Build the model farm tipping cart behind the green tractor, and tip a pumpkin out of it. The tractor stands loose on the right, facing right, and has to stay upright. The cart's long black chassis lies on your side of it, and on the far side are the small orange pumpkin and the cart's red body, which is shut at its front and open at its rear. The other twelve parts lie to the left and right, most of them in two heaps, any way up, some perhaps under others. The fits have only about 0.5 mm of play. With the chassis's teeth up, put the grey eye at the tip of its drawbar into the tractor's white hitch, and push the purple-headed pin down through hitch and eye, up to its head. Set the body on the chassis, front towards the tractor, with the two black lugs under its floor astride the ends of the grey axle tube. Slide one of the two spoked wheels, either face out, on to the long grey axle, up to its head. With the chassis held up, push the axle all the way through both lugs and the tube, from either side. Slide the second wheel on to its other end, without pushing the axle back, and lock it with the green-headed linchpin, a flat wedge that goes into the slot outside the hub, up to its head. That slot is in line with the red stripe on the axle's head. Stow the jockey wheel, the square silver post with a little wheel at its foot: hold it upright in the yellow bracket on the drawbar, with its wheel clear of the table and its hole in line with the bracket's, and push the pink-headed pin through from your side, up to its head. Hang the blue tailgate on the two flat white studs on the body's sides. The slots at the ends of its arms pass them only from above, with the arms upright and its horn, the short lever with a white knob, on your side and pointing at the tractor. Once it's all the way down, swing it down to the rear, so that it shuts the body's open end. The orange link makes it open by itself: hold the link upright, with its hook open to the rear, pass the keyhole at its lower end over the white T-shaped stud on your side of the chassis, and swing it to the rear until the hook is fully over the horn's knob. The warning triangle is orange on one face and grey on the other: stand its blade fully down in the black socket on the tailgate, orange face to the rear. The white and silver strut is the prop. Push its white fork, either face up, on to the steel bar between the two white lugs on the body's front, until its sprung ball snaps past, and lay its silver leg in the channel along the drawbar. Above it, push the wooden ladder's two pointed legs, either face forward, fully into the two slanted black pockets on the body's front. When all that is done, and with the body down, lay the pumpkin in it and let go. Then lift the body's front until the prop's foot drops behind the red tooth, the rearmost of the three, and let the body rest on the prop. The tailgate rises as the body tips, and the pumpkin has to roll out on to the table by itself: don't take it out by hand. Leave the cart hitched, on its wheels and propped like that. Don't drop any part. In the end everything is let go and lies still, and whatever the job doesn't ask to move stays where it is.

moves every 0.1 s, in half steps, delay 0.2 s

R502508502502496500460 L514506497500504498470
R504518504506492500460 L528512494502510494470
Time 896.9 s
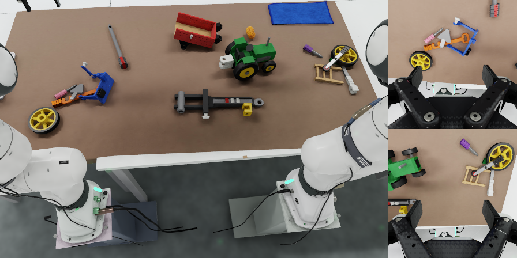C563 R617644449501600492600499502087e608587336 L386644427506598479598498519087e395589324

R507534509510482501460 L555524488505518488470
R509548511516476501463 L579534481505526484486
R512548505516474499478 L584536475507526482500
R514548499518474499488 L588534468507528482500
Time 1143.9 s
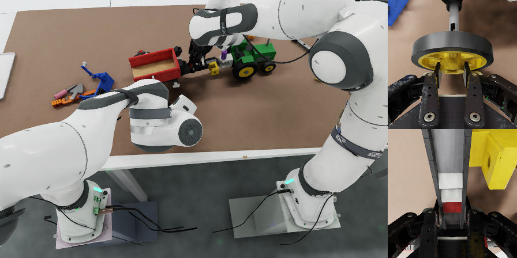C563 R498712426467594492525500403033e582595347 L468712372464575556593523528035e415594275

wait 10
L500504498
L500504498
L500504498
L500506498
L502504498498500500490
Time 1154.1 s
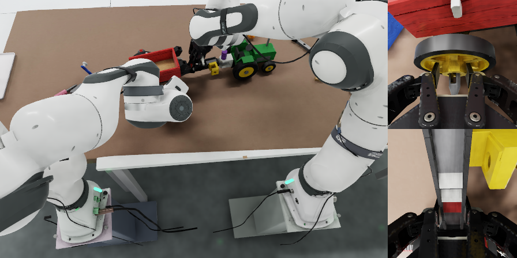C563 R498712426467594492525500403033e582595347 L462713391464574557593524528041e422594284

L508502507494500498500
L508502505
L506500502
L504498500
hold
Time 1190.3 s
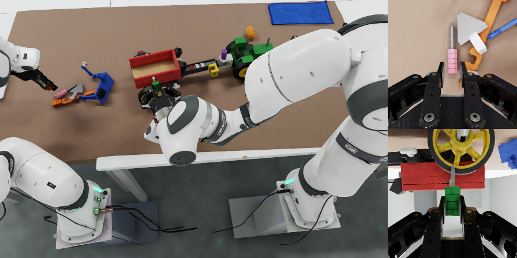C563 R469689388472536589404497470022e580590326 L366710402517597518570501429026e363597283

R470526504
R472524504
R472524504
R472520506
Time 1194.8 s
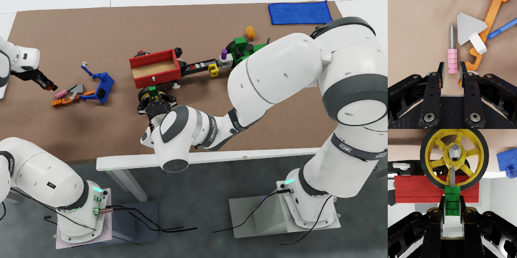C563 R465695388473533591404500472022e572594330 L366710402517597518571501429026e363597283

R494506500
hold
hold
R502496498
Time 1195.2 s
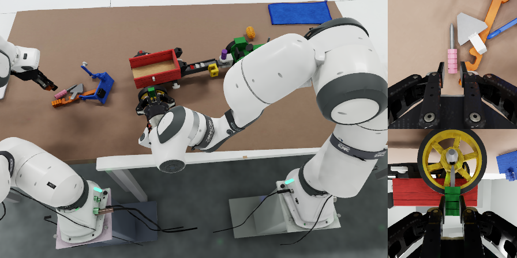C563 R464697388475534591404501473022e570595331 L366710402517597518571501429026e363597283

R504496498
R504496498
R504496498
R504496498
R504496500
R504496500
R504496500
R506496500
R506496500
R506496500
R508494503
R508494503
R510496501
R510498501
R510498501
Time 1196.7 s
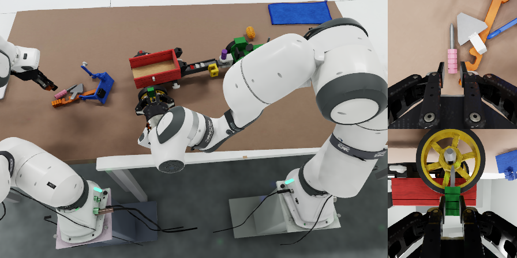C563 R463696388474534591404501473022e570595331 L366710402517597518570501429026e363597283

R508500501
R508500503
R506500502
R506500502
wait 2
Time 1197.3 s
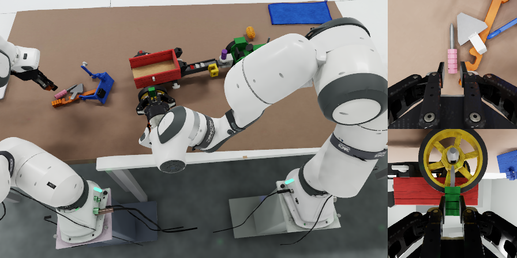C563 R464696388475533591404501473022e571595331 L366710402517597518570501429026e363597283

hold
R496502498
R496502498
R496502498
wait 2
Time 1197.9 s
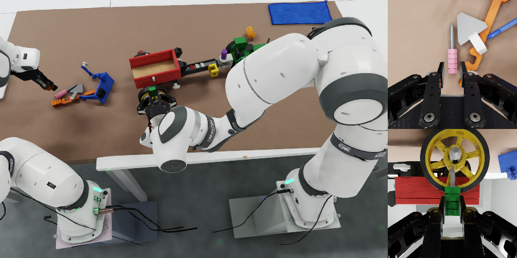C563 R465696388475533591404501473022e571595330 L366710402517597518570501429026e363597283

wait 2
R496500500500500502490
R496500500
R494502500
R494502502
R494502502
R494502502
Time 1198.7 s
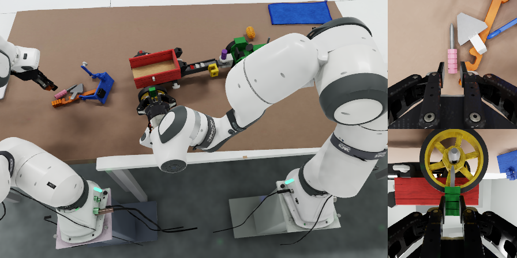C563 R465696388474534591404500473022e571595330 L366710402517597518570501429026e363597283

R494502502
R494502502
R494502502
R494502502
R494502502
R494502502
R494502502
R494504502
R496504502
R496506500
R496506500
R496504500
R496504500
hold
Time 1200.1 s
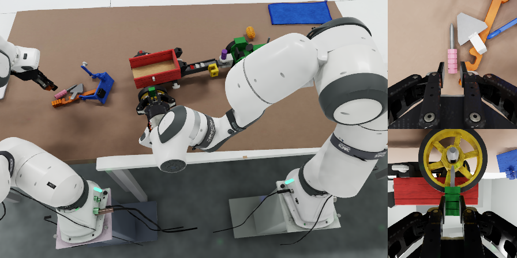C563 R464696388474534591404500473022e571595331 L366710402517597518570501429026e363597283

hold
hold
hold
hold
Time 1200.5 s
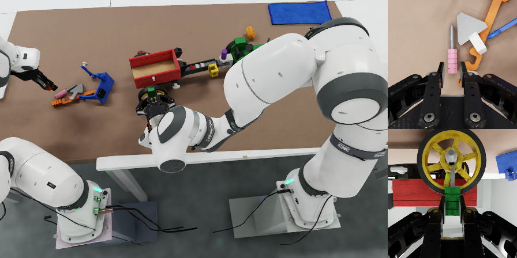C563 R464697388474534590404500472022e570595331 L366710402517597518570501429026e363597283

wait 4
R502498500502500502490
hold
R504500500
R506504500
R506508500
R506512498
R506514498
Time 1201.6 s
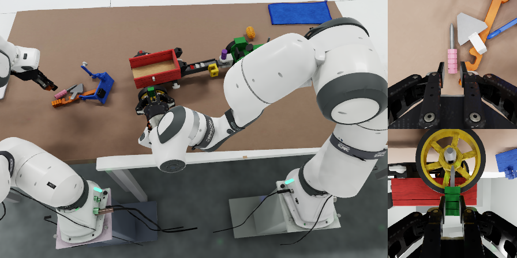C563 R463697388474533591404499472022e570595331 L366710402517597518570501429026e363597283

R506514498
R506512498
R506510498
R506508498
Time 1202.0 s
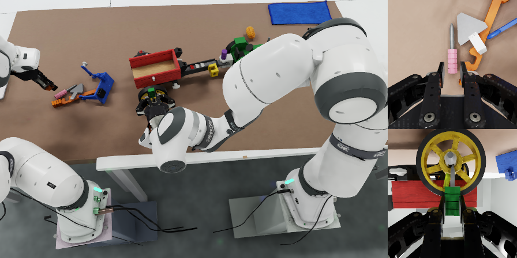C563 R464698388474533591404499472022e569596331 L366710402517597518570501429026e363597283

R506506498
R506506498
R506506498
R506506498
R504504498
hold
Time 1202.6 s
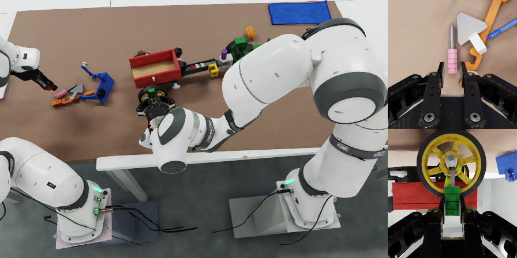C563 R464699388474533591404499472022e569596332 L366710402517597518570501429026e363597283

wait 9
R502498502
R500500502
R500504500
R500506500
R500510500
R500514500
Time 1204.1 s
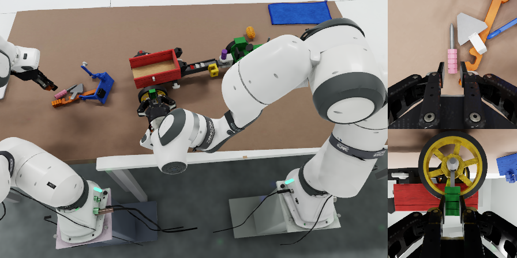C563 R464699388474533591404499472022e569596332 L366710402517597518570501429026e363597283

R500518500
R500522500
R500526502
R498528502
R498528502
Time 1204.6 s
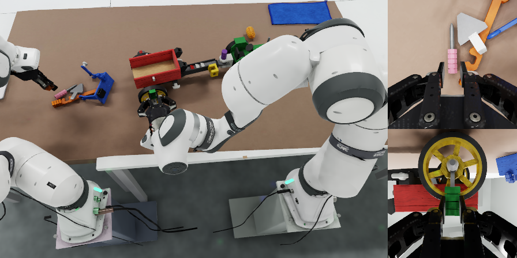C563 R464700388473533591404499472022e569596332 L366710402517597518570501429026e363597283

R498528502
R498526504
R498526504
R498526504
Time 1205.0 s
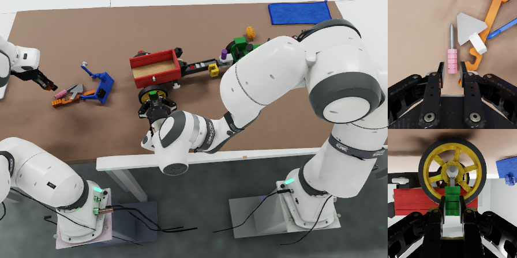C563 R464702388473532591404499472022e568597332 L366710402517597518570501429026e363597283

R498526504
R498526504
R498524504
R498524504
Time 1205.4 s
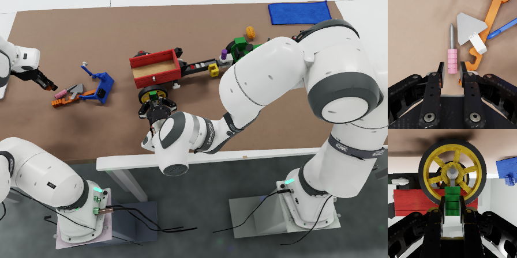C563 R464702388473532591404499472022e567597333 L366710402517597518570501429026e363597283

R496522504
R494512502
R494502502
R496502502
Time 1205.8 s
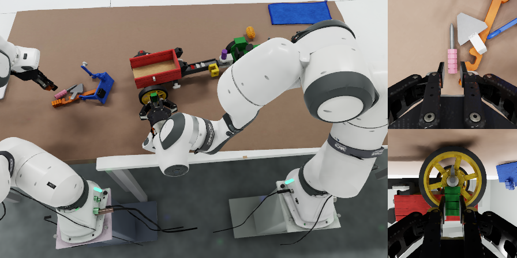C563 R465705388473532591404499472022e566598333 L366710402517597518570501429026e363597283

R496502502
R496502502
hold
hold
hold
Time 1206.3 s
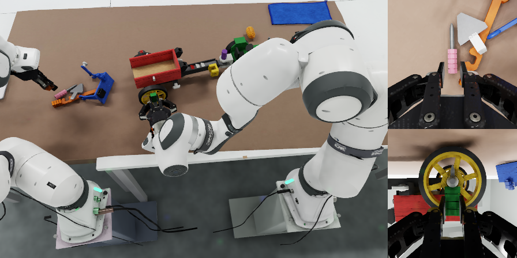C563 R464705388473532591404499472022e565598333 L366710402517597518570501429026e363597283

hold
hold
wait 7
R502504500498500502490
R502504500498500504490
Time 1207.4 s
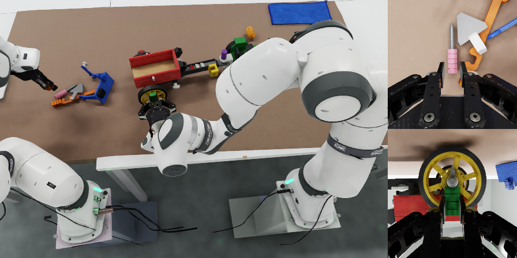C563 R464705388473532591404499472022e565599334 L366710402517597518570501429026e363597283

R502506502498500506490
R502506502495502508490
R502506502495502510490
R502506502495502508490
R502506502495500508490
R502506500498500506490
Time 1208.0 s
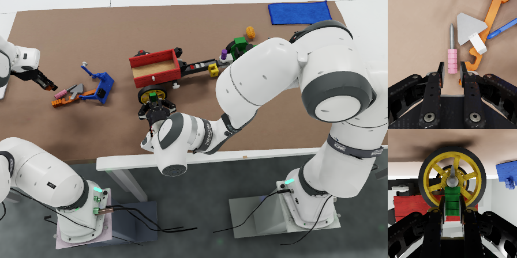C563 R464705389474533591404498473022e565599334 L366710402517597518570501429026e363597283

R502506500498500506490
R502506500
R502506500
R502506500
R502506500
R502506500
R502506500
R502506500
R502506500
R502506500
R502506500
R502504500
R502502500498500502490
hold
R502500500500500500490
R500498500
R500498500500500500517
R500498500500500500517
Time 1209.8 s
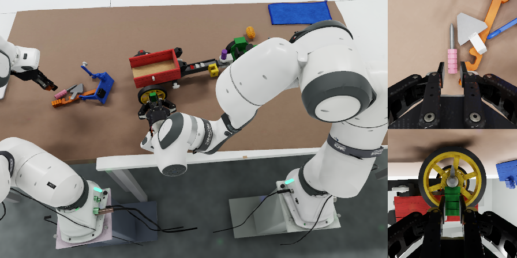C563 R464705389474533591404497473022e565599334 L366710402517597518570501429026e363597283

R500498500500500500517
R500496500500500500510
R496488496
R497484492
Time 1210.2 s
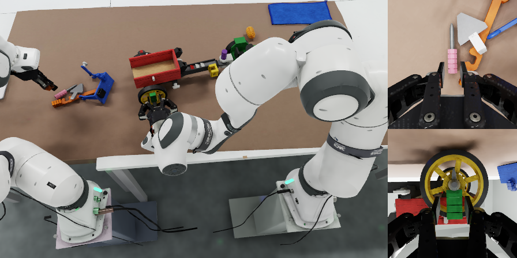C563 R464707389474533591404497474039e565599334 L366710402517597518570501429026e363597283

R497486492
R500488494
R504490496
R506490498
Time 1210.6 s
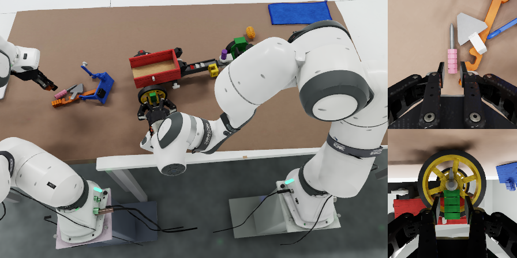C563 R463706389474534590404497473039e565599334 L366710402517597518570501429026e363597283

R506490500
R506484500
R506480500
R506466498
R506454498
